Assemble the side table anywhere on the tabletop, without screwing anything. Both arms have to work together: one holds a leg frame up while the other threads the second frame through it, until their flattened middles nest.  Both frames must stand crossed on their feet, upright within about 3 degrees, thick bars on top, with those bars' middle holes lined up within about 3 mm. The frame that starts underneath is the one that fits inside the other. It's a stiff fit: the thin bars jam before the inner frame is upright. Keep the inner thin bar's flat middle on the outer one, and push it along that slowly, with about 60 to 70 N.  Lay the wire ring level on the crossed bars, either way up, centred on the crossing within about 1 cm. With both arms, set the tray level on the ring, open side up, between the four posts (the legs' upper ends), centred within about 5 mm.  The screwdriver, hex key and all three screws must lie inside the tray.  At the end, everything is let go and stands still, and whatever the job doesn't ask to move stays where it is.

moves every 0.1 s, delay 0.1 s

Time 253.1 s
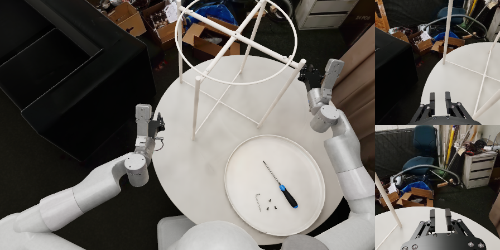C567 R620697391510521597599501490017e633692249 L472704342510544589600494492018e397669242

R530526486495506499500e473553493
R527526487495506500500e480537493
R524523488495505499500
R526519488495505497500
R529517488495505497500
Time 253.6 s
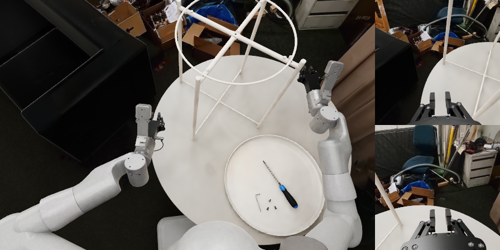C567 R620699391510522597599503489017e625708250 L472704342510544589600494492018e397669242

R529517488495505497500
R529517488496506497500
R521513491497504498500
R511509495498502499500
R507504497
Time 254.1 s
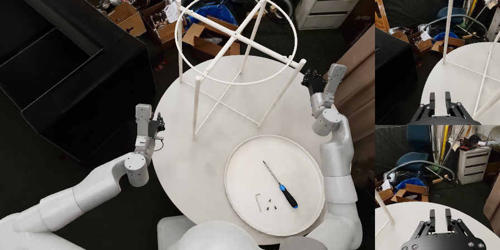C567 R626703388514525596599501486017e625708248 L472704342510544589600494492018e397669242

R505502498
R503501499
R502501500
hold
hold
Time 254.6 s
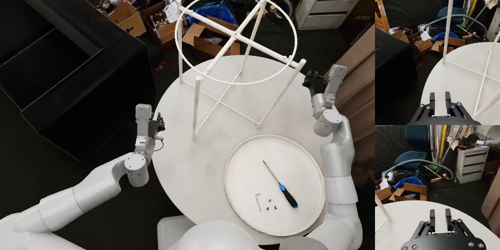C567 R627704388515526596599500485017e625709247 L472704342510544589600494492018e397669242

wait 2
R503505489500501500500 L505512493500502499500
R505511478500502501500 L511524486500503498500
R505516472500502502500 L512532482499503498500
R503514481 L508522487
R504515479499501501500 L510522488499502499500
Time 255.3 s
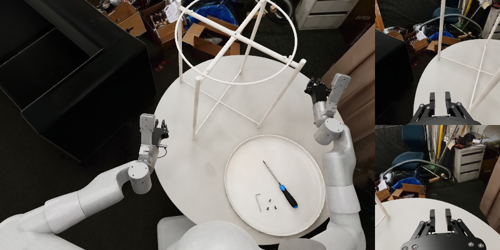C567 R630707380517525595598502482017e627711239 L476712337514543589599492488018e397672241

R505515473500502502500 L514525486500503499500
R506519468500502501500 L517532482499504499500
R502517478 L511522488
R503517477498502502500 L513521489499502499500
R505516472500502502500 L517523488500502499500
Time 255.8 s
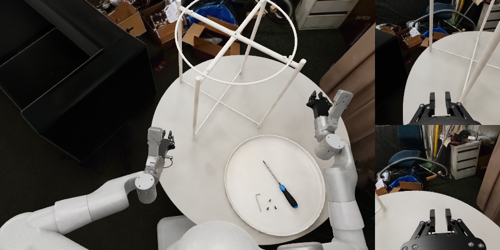C567 R633713369520525595598504479017e628713227 L482723331519542589598491484018e399678243

R505520468500502502500 L520530485499503499500
R502518478 L513520490e505516503
R502515478499501502500 L514520491499502499500e507517504
R504514473500502502500 L520522490500502498500
R505520468500502502500 L524527487500503498500
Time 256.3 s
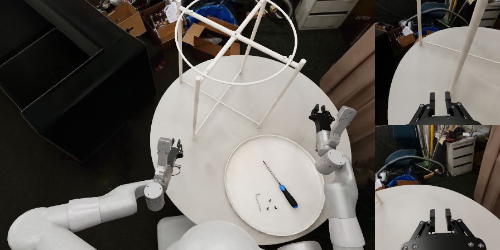C567 R636719356522525594597507475017e626715214 L491733325523541588597489480018e402685246

R503516478 L516519491
R503516477499502502500 L516519493499502500500
R504515473 L522520493500503499500
R505519468500502502500 L527524490500503499500
R504515477 L517517494
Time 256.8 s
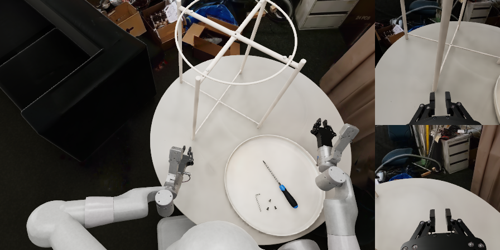C567 R639726343525525594596509472017e622716201 L502743321528540587596487475018e409693251

R503515477499502502500 L519516495499502499500
R504514473 L525518495500503499500e517521504
R505519468500502502500 L530521493500503499500e521525503
R503514477 L519515495
R503514477499502502500 L520513497500502499500
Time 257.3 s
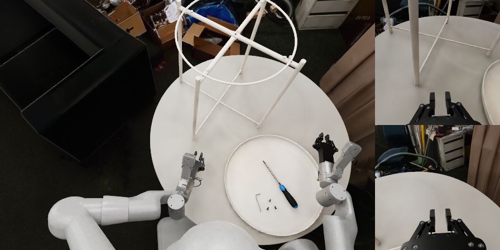C567 R642733330527525593594511469017e616715188 L514752318533540586594485471018e418703254

R504514473 L526515498500503499500
R505519468500502502500 L532519496500503498500
R503514478 L521513498
R503514478 L522512498500502499500
R504514473500501501500 L528513499500503499500
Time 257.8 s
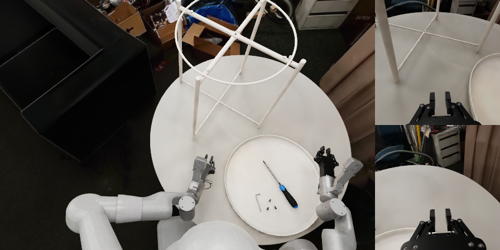C567 R644740319529526592593514467017e610713179 L526759317537538585593483467018e427710257

R506520467499503502500 L534516498500504499500e525520498
R504514477 L522511499e517515496
R504515477500502502500 L521511500500501499500
R504516473 L528511502501502499500
R506521467499502501500 L535513501500503499500
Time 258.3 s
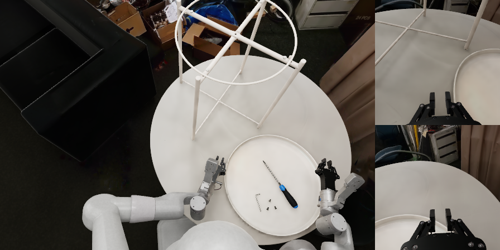C567 R646746306531525592592516465017e604709171 L540765316541537583591482463018e437716257

R504515477 L523509501
R503515477499502501500 L508503501
R503517473
R504522467500502502500
R502515478
